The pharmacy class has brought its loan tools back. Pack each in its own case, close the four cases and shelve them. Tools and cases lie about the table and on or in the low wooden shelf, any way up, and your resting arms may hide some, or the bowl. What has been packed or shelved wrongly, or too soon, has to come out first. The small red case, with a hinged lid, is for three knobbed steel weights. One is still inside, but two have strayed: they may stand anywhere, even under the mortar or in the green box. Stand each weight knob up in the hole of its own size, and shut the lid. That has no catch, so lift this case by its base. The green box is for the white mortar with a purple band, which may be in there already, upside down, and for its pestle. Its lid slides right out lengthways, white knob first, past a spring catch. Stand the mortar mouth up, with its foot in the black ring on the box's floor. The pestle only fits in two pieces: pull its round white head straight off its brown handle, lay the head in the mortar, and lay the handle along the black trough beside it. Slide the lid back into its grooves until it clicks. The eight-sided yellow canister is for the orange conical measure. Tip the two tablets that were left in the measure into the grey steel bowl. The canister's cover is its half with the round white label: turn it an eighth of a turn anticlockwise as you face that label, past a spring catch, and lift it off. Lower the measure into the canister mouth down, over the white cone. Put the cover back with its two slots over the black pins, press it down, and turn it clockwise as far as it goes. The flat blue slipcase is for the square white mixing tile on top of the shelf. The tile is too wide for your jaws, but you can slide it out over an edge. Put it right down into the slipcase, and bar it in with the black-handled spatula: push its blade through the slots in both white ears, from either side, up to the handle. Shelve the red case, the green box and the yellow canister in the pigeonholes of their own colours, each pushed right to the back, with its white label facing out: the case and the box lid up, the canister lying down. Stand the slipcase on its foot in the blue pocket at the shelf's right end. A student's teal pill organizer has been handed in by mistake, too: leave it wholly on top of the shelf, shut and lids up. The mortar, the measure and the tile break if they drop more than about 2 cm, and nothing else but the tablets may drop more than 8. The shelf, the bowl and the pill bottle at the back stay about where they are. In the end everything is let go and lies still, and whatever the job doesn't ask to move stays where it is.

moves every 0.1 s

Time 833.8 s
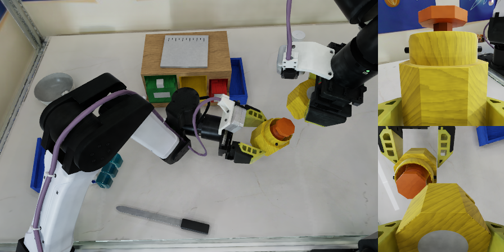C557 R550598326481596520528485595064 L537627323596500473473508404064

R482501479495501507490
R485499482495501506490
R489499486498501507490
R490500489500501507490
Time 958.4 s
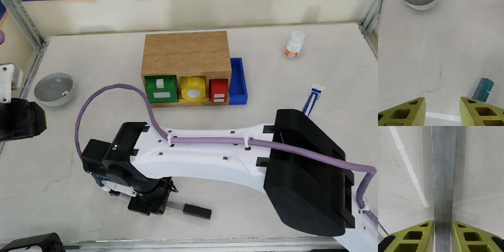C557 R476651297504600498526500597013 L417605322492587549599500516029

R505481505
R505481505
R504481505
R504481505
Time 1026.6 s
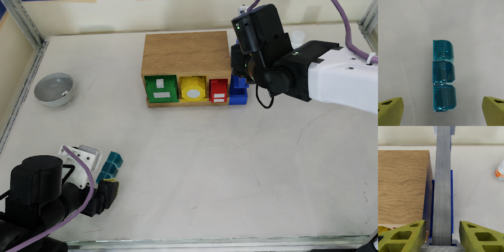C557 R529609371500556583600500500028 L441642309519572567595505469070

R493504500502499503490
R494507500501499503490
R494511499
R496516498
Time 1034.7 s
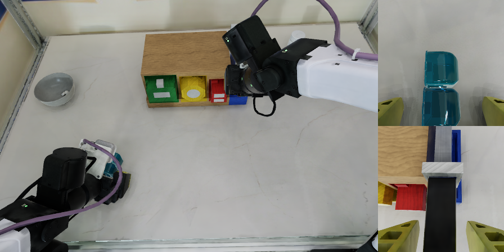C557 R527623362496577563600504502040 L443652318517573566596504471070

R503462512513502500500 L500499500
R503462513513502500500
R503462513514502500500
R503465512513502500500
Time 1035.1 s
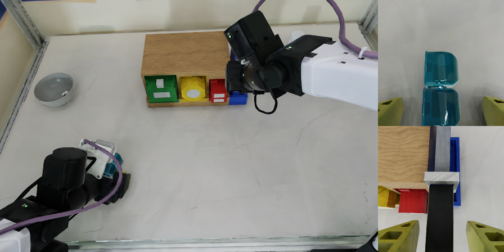C557 R527619362496575566600504502040 L443652318517573566595505470070

R503475510510502499500
R500486509507501499500
R499496506504500500500
R498500503
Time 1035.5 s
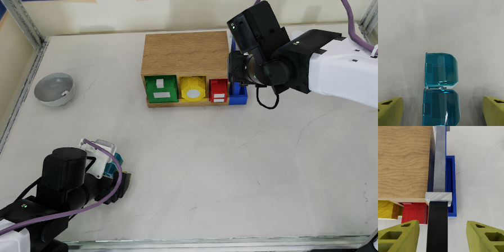C557 R528613365497570572600504501040 L444652318517573566595505470070

R498502501
R499504500
R500505499
R500506498
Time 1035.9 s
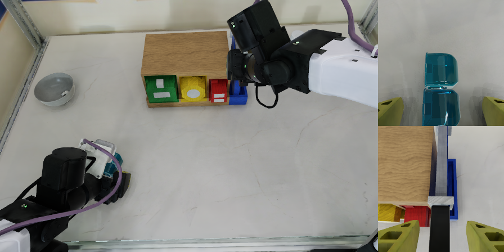C557 R528612365496568573600504501040 L444652318517573566595505470070

R500506498
R501506498
R501506498
R501506498
R500505498
R500503499
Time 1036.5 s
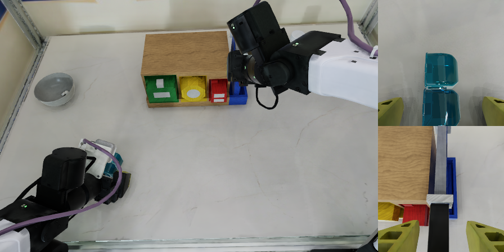C557 R528613365497569572600504501040 L444652318517573566595505470070

R500502499
R500502499
R499502499
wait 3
R499487497 L501496502501501500460
R499474493501500501500 L501491504501502500460
R495471487498495500500 L503479504502505500460
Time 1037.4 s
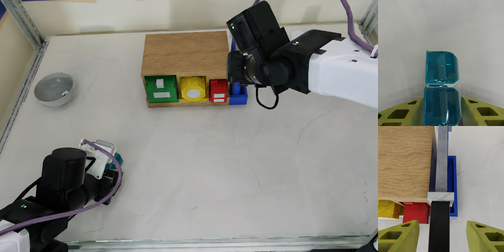C557 R528613365496570572600504502040 L443652317517573566595505470031

R491470482495491499500 L506468505503508500469
R489479480491486498500 L516465511508515499473
R487491479487481497500 L523472514510521499473
R485500479483478497540 L526483514510524499473
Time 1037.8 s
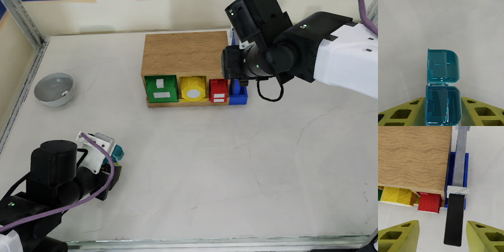C557 R523608360487575565599505514050 L446645319524570567591507459028

R483504480482476497540 L528482518512526498490
R480506483481475498520 L530475522516527497490
R482511484480475498500 L532469525520527496490
R483512484480476499500 L533464526523528496490
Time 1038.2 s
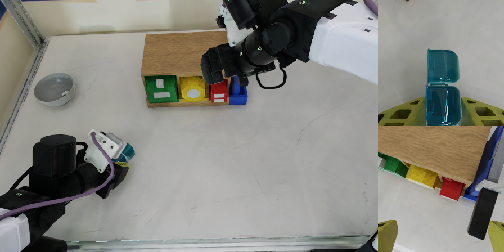C557 R516607357475582552594508534080 L450646321537569563582508443028

R483510482481476501500 L533460527525527496490
R482507481481475503500 L531459528526527497490
R482506481482475505500 L531457528528526497490
R482505481482476506500 L530457528529526497490
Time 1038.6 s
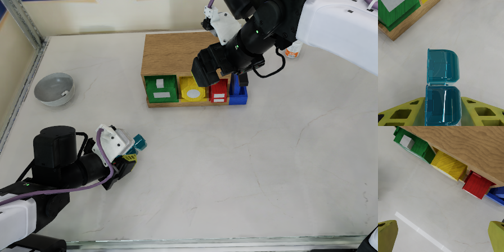C557 R509608354461587530582519554080 L458641326554558561565518426028

R482506480482476507500 L530458526529526497490
R480505480482476509500 L529458525529525497490
R480504480482477511500 L528458524530525497490
R481504479481478513500 L527459522530524497490
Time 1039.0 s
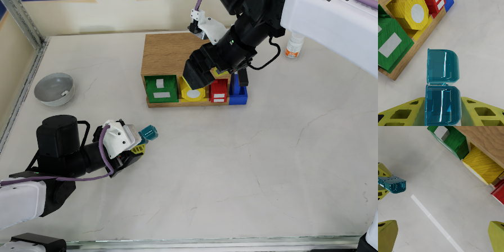C557 R501609351448585509567534567080 L465636331568546558548531418028

R480502478482478514500 L527461521530523498490
R480501479482479515500 L526462520530523498490
R479500479482480517500 L526464519530523498490
R480501480483483516500 L524467516528521498490
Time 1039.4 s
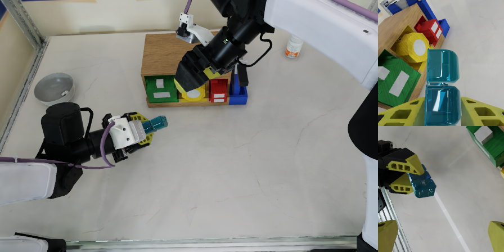C557 R494610348437577488547550573080 L471631337578534552533548419028

R483502482485487514500 L521471512525518498490
R488501484487490511500 L517474508520514498490
R491501487490494508500 L514478506516512498490
R492502489492496505500 L511482506513510498490
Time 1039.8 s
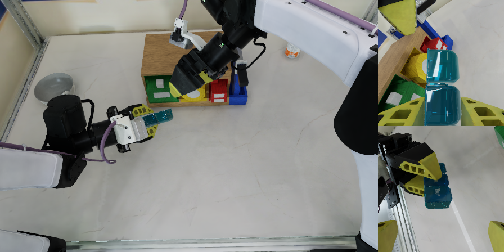C557 R490611346432569478536559572080 L474626339584526548526560424028

R493504491493498503500 L510486505510509498490
R494507492493499502500 L509488504508507498490
R493509491493499502500 L509488503508507498490
R492511490493498501500 L509489504508506498490
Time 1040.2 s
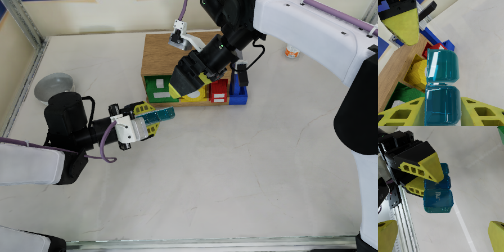C557 R489612345431569477535560572080 L475625340585524546523563426028

R491509490493498501500 L509490505507506499490
R492507491494499501500 L508490504506506499490
R494507493494499501500 L508490503506506499490
R496507494493499501500 L507493501504505498490
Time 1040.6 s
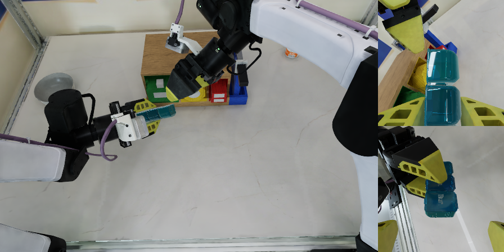C557 R488613344431568476534560572080 L476624341586522546522565427028

R497505494493500501500 L507494501503505498490
R497505494493500501500 L506495501503504498490
R497505494494500501500 L506494501503504498490
R497506495494499501500 L505494501503503499490
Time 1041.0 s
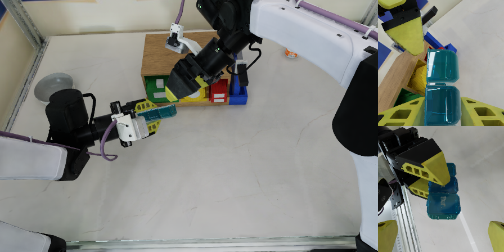C557 R488613344430567475534562571080 L476624341587521545521566428028

R498506496495499500500 L505494500502503499490
R499504497497499500500 L503497500
R500499497
R501495498
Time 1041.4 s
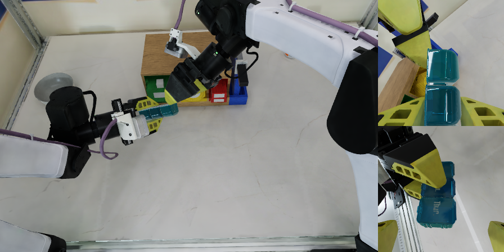C557 R487616343430566472533564569080 L477622341588519543520567428028

R501495498
R501495499
R501496499
R501496499
R501496499
R501496499
R501496499
R501496500
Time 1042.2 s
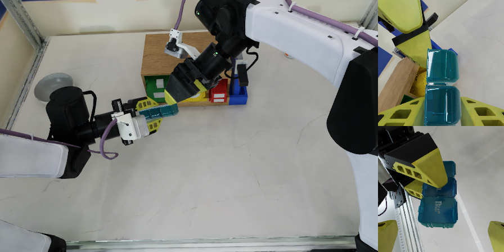C557 R487616343430566471533565569080 L477623341588519543520567428028

R501496500
R500496500
R500496501
R500496501
R500496501
R500496501
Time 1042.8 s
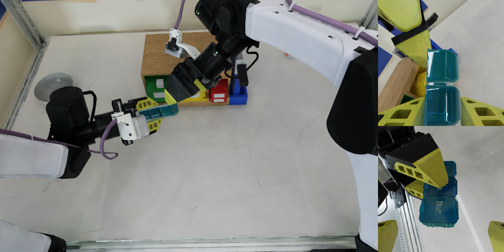C557 R487615343430566471533565569080 L477623341588519543520567428028

R500497500
R501498500
R501498500
hold
hold
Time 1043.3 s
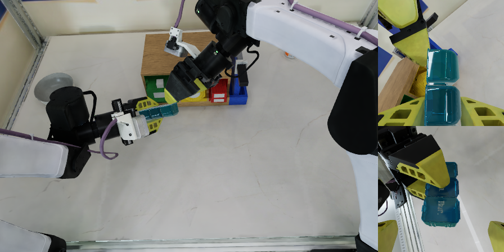C557 R487614343430566472533564569080 L477623341588519543520567428028

hold
hold
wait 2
R495503500504503499500
R491503500508505499500
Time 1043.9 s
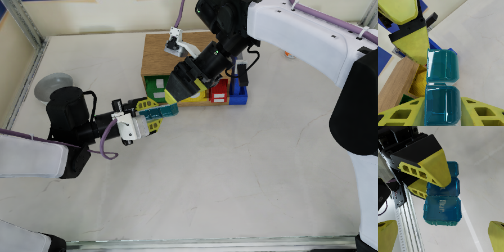C557 R487614342431567473534564569080 L477623341588520543520567428028

R487507498507505499500
R483509502507504500500
R486511507505504500500
R489515508502504500500
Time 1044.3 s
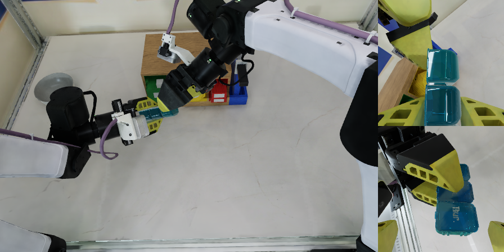C557 R484615339431568477534560572080 L477623341588520543520567428028

R491515507500504500500
R490515506
R492514505
R492515504499502500500
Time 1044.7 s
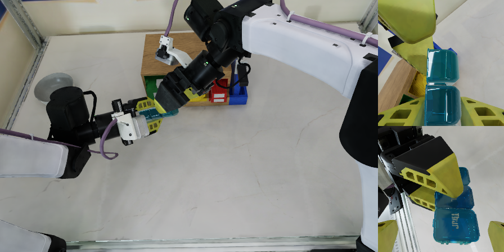C557 R482616339430568477535560572080 L477623341588520543520567428028

R492516504
R491518503498501500500
R491520502
R492520503
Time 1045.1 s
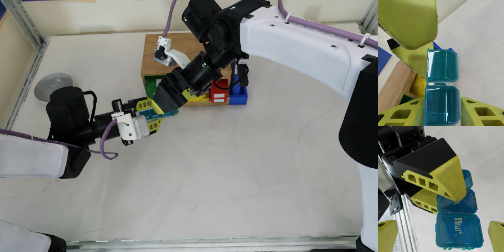C557 R481616339430568477534560573080 L477623341588520543520567428028

R494520503497501499500
R495519504497502499500
R495519504497502499500
R495519504497502499500
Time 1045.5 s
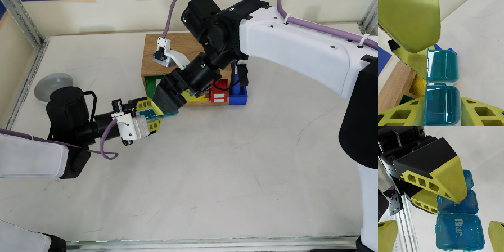C557 R481616339430567477534560572080 L477623341588520543520567428028

R495518504
R495517504
R496515503
R498512501
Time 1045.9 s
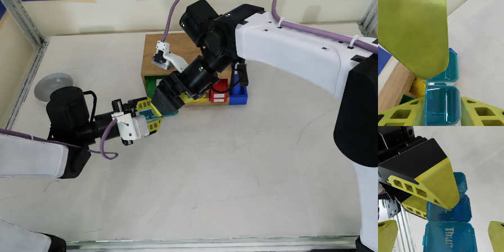C557 R480620340430567477536561571080 L477623341588520543520567428028

R500506500
hold
hold
hold
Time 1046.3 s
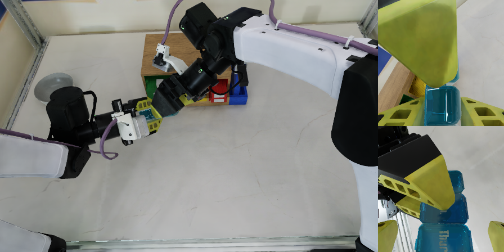C557 R479621340430568477536561570080 L477623341588520543520567428028

R500499500500499501460
R500499500500499501460
R500499500500499500460
R500499500500499500460
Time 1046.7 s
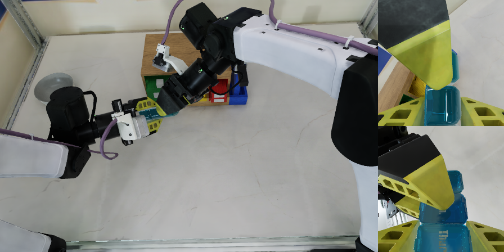C557 R479621340430568477536561570039 L477623341588520543520567428028

R500498500500499501462
R500498500500499501462
R500498500500499501462
hold
R500498500
R500498499
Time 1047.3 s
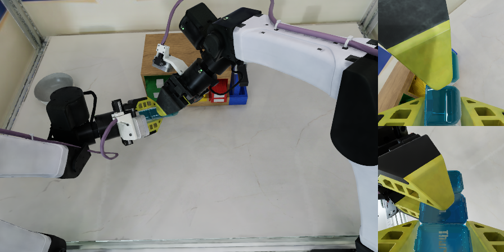C557 R479622340430568477536561570039 L477623341588520543520567428028

R500498499
R500498499
R500498499
R500498499
R500498499
R500498499
R500498499
R500498499
R500498499
R500498499
R500498500
R500498500
R500498500
R499498499
R499498499
R499498499
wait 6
L500499499500500500520
L500499499500500500520
L493504490497500500518
R502503503501503497490 L486508480495501501500
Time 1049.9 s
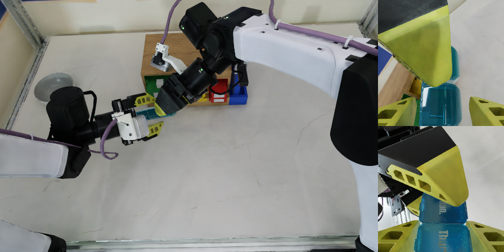C557 R479620339428564474531563571039 L477623341588520543520567428046

R503505505501504495490 L481507476495501501500
R503505505501504495490 L477504475495502500500
R516498503503504495490 L482502479496502500500
R529490500504504495490 L486504481496503500500
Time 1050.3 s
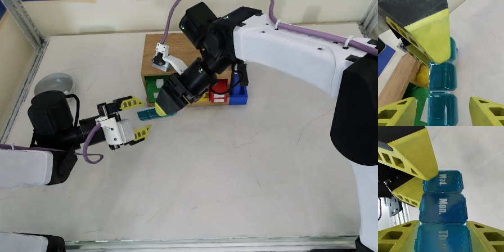C557 R479620339429566475533562571039 L470621338587520545521567429046

R527489498503503496490 L493506482496503500500
R527475491505503499490 L494508484495503500500
R524468487507502501490 L494508485494502500500
R523467482508501501490 L493507486494501500500
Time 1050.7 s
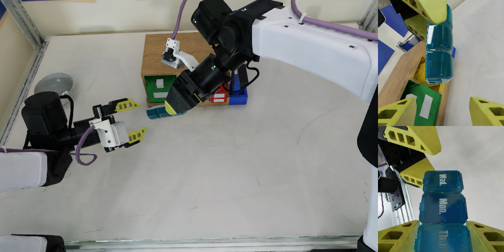C557 R485615336430567478535560572039 L468621337588520544520566428047

R525463485509501501490 L492498485493499499500
R528465486509502501490 L491491483491497499500
R531470487508502500490 L491487482489495499500
R538466490510503499490 L488482474483492498500
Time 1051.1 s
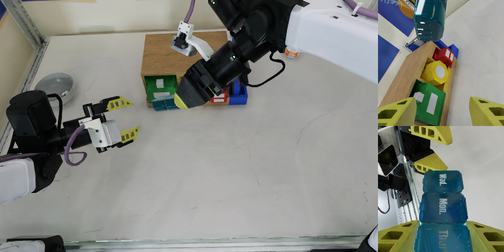C557 R492601331427566485533554577039 L465615333586521546523566428047

R542459494513503500490 L483479468476488498500
R543454505517505501490 L478476465473484497500
R541451515521506502490 L476479464470481497500
R526463530522506502490 L477494465467481497500
